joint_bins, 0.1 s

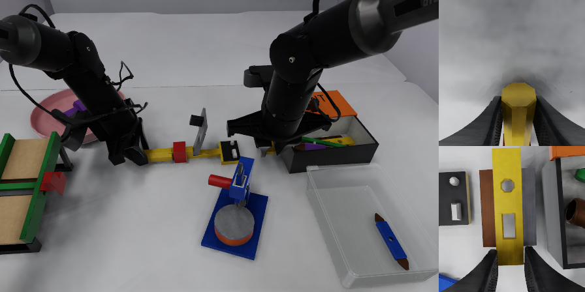R joints 30 115 -73 -14 39 35, 386 -127 65, 28 2 -96, 5 -100 0, 21. L joints -13 133 -93 -23 50 -96, 428 117 19, 2 -31 -95, 100 6 1, 25. Camera -2 -16 427, 74 -4 -67, -5 -100 0

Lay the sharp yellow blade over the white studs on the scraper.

129 130 127 127 128 129 0 128 128 128 128 128 128 0
